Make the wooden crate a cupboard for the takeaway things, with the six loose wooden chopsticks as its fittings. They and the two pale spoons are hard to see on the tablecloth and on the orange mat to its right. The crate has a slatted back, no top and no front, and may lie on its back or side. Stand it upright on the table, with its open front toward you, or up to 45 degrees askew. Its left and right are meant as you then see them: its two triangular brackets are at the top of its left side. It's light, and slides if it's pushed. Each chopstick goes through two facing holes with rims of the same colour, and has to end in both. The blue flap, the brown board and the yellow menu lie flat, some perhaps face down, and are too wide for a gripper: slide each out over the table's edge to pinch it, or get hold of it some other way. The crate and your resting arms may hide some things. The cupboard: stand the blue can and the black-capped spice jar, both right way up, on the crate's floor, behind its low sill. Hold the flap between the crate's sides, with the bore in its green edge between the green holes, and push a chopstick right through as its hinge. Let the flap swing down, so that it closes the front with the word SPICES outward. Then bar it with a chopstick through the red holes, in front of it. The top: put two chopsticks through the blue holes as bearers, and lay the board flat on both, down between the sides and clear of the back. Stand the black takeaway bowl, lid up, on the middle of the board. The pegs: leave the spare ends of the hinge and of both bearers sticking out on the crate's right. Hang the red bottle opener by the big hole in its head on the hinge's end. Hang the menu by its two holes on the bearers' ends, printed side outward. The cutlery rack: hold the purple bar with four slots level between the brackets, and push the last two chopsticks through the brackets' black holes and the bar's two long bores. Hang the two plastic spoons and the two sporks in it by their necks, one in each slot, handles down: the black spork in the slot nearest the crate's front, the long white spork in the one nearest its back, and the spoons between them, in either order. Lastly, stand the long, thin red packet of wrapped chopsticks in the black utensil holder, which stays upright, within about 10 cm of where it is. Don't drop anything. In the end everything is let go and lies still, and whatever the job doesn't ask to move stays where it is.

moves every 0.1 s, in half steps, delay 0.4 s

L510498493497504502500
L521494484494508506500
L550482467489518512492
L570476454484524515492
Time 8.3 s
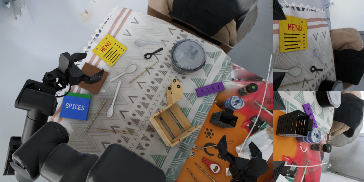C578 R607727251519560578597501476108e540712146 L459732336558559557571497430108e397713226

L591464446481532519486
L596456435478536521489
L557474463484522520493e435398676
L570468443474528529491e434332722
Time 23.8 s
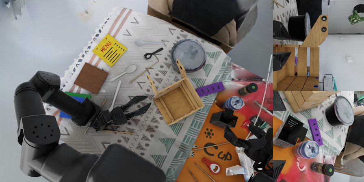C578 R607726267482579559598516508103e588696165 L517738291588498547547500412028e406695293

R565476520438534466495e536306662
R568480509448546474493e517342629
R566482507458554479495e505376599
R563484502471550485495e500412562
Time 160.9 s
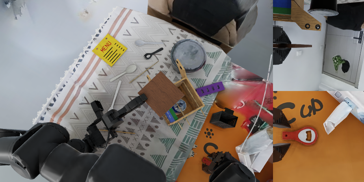C578 R583753221500600499439499421036e611650167 L517705286586485549483401499009e382703241

L525524517
L517518511
L510512505
L506504501
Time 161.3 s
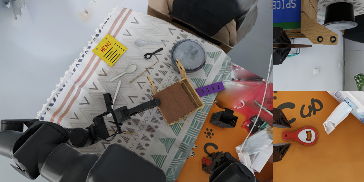C578 R583753221500600499439499421036e611650167 L527712286594500534500400499009e385705248

hold
hold
hold
L503506498
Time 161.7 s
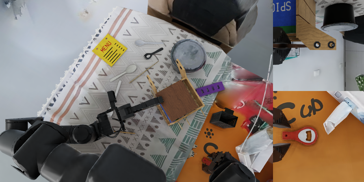C578 R583753221500600499439499421036e611650167 L530715288594499534500400499009e387707249

L505512497
L506514498498502501492
L504512500
L503510501
L500508500
L500508500
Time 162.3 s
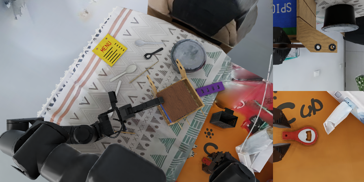C578 R583753221500600499439499421036e611650167 L531717287594500534500400500009e388708249

L500510500
L500510500
L500508500
L500506500
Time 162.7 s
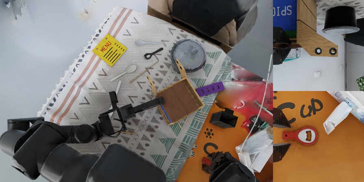C578 R583753221500600499439499421036e611650167 L531718287594500534500400500009e389708249

L502506499
L502506499
L499506498
L499508498
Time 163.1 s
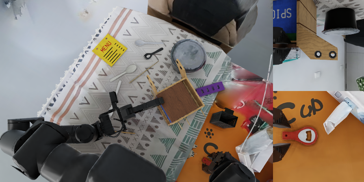C578 R583753221500600499439499421036e611650167 L531720287594500534500400500009e389708249

L499510498
L500510500
L500508500
L499508498
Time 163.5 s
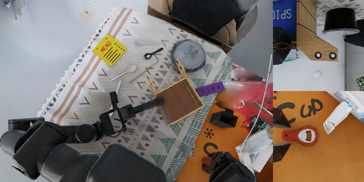C578 R583753221500600499439499421036e611650167 L531720287594499534499400500009e389709249

L499508498
L499508498
L499508498
L499508498
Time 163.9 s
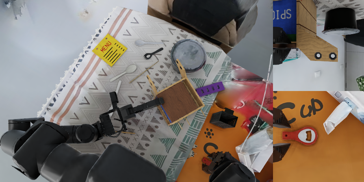C578 R583753221500600499439499421036e611650167 L531720287594499534499400500009e389709249

L499508498
L500500500
hold
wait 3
L500500500502500499505
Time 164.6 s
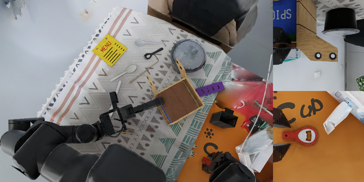C578 R583753221500600499439499421036e611650167 L531720287594499534499400500009e389709249

hold
L500500500500500500514
L500498500500500500506
L500496500
L500494500
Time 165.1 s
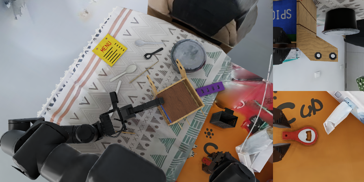C578 R583753221500600499439499421036e611650167 L531720287594499534499400499009e389709249

L500494500
L500494500
L501494502
L491496497
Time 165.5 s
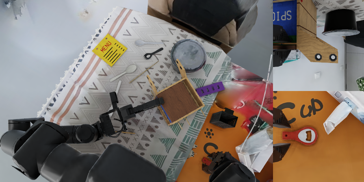C578 R583753221500600499439499421036e611650167 L531721287594500534500400500015e389709249

L482496490
L483496492
L488494496
L493494500501500497485
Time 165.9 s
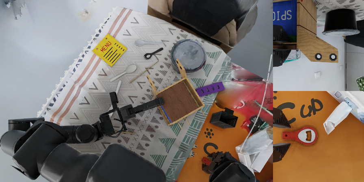C578 R583753221500600499439499421036e611650167 L530721287594500533500400500015e388708249

L498494501501500497485
L500494504500500500491
L500494504500500500492
L499496503502498499492
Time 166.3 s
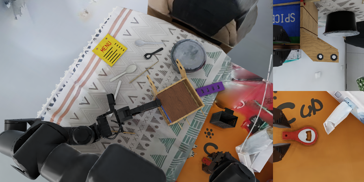C578 R583753221500600499439499421036e611650167 L528721285594500533500400500009e386706248

L499496503502498499492
L502496503
L505496504
L509496506
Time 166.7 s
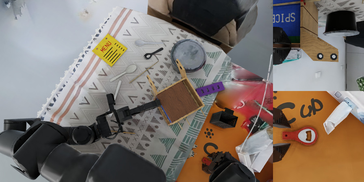C578 R583753221500600499439499421036e611650167 L528721285594500533500400500008e386706248

L513496508
L515496509
L514496507
L509496506
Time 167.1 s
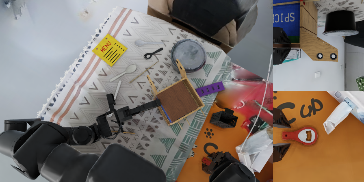C578 R583753221500600499439499421036e611650167 L528721286594500534500400500008e387707248

L506496506
L505496504
L502496503
L501496502
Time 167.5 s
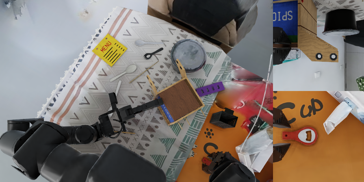C578 R583753221500600499439499421036e611650167 L530721287594500534500400500008e389708248

L501496502
L501496502
L501496502
L501496502
L501496502
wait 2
L501498502500500500505
hold
L500498500500500500514
L500498500500500500505
hold
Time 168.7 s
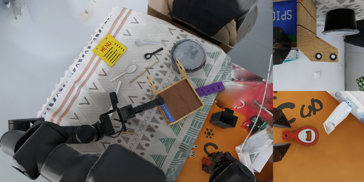C578 R583753221500600499439499421036e611650167 L531721287594500534500400500008e389709249

hold
L487500494
L474500486
L460504478
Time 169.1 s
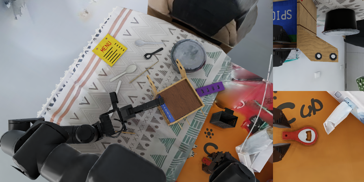C578 R583753221500600499439499421036e611650167 L531720287594500534500400500014e389708249

L454502473
L463502479
L476502485
L490502495
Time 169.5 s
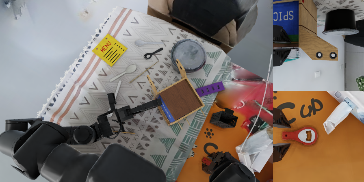C578 R583753221500600499439499421036e611650167 L527720285594499534499400500014e386706248

L496502498
hold
hold
R500506500
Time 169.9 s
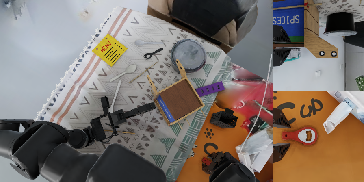C578 R583753221500600499439499421036e611650167 L521720282594500534500400500014e381702248

R501512502
R498512501
R498510501
R498512501
R500512500
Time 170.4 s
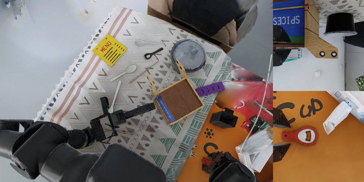C578 R583754221500600499438499421036e611650167 L521720282594500534500400500014e381701248

R500510500
R500508500
R498508501
R497508499
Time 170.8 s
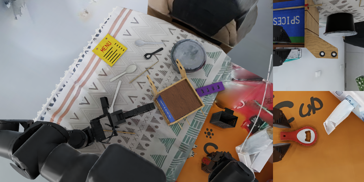C578 R583756221500600499438499421036e611650169 L521720282594500534500400500014e381701248

R498506501
R500506500
R500506500
R500506500
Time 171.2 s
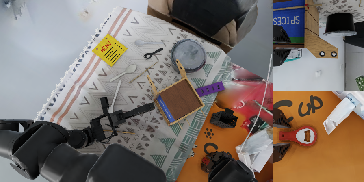C578 R583757221500600499438499421036e611651169 L521720282594500534500400500014e381701248

R500506500
R498506501
R500500500
R500500500
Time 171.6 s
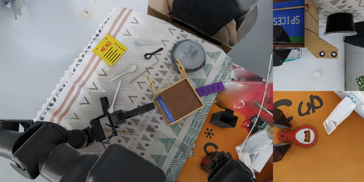C578 R583758221500600499438500421036e611651170 L521720282594500534500400500014e381701248

R499498498
hold
hold
R500496500
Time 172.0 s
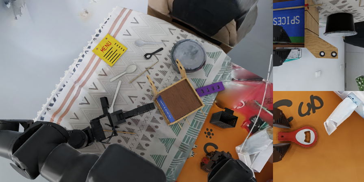C578 R583758222500600499439500421037e611651170 L521720282594500534500400500014e381701248

R500496500500500500463
R500498500500500500463
R500500500500500500473
R500500500500500500480
R500500500500500500480
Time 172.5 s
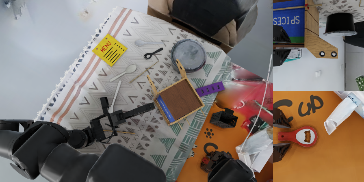C578 R583758222500600499439499421027e611651170 L521720282594500534500400500014e381701248

R500500500500500500480
R500482500
R500464500
R502438503
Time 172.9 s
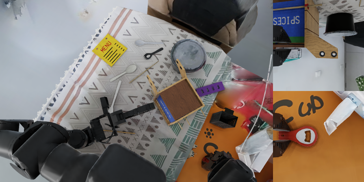C578 R583758222500600499439499421021e611650169 L521720282594500534500400500014e381701248

R502418503
R503446508
R503482508
hold
hold
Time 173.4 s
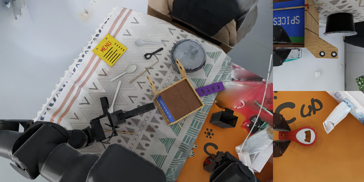C578 R583747221500600497439498421021e611649166 L521720282594500534500400500014e381701248

hold
hold
R492496495498506504490 L490502507496498505500
R485490491495512508490 L480504513492496510500
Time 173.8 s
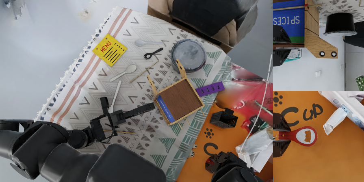C578 R583745222500600499439499421021e610648164 L521720282594500534500400500014e380700248

R471476485494524516490 L458508527481490522512
R458466475490534525490 L440512539473484532512
R448456472487544532490 L431516552467482541522
R442452466486550533490 L428526561463482546516
R443448468484552534490 L441528574465484549523e496480538
R442450469485552536490 L454536580466488551517e520516535
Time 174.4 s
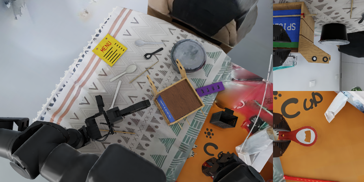C578 R575740216486599493428485432021e610647162 L513723288590519539515402513021e376695251

R445454471485552536490 L474524586468482547519
R449456469482552535490 L491518585469478544513
R459462477481554534490 L512516571465472542514
R465466482480556535490 L523510569466468543509e667516685
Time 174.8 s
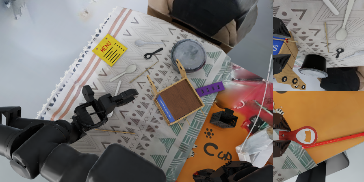C578 R561730208458590491417457464021e607648154 L499734300569563536548423543046e377692259

R475472487478556533490e466480448 L530510561463468543512e671380775
R483478492477556531490e467466452 L520514571461466554509e676308772
R492484495474554529490 L483524599464468562514e642318708
R498488501471556528490 L453526633469468566510e613334653
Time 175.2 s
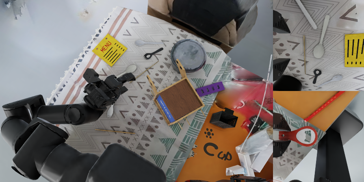C578 R551721202434575501425434502021e601649142 L498739313542587528556452567062e396702273

R509492511472556527490 L425524660479480556516e548370593
R516498514472556527490 L421520658488496534512e492418539
R518500517472556527490e488454493 L436524615494506513514
R519500514470554527490e491448497 L450530570494512506509
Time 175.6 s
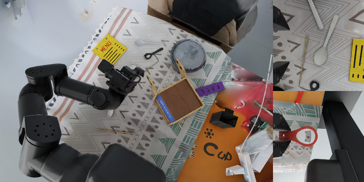C578 R548716203423561518449423539021e595644134 L501746318517598507558484580076e413690299

R516504518469552530490 L468520547497510502508
R516512521472552530490 L475514531497504502500
R511522528475548535490 L490508511
R510526537476546540490 L496502505
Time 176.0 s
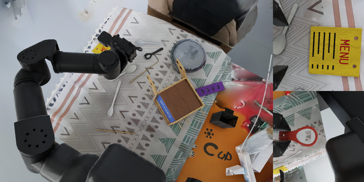C578 R551714208423549540487426566021e592637131 L488751343501600501563498578091e414676308

R505538549479542545490 Le502486506
R504546554483538547490 Le502486506
R499558565486534552490 L498498504
R499566572490534554490
